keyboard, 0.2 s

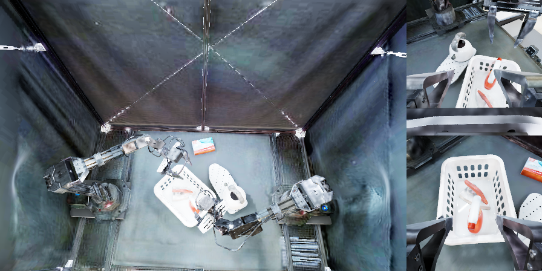R 13 1040 177, -50 71 50, 72 2 69, 60. L -57 973 317, 69 60 -40, -51 1 -86, 62. Camera 1261, 2 89 45, 100 -2 0

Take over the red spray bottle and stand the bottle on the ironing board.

R> d4 f7 s4
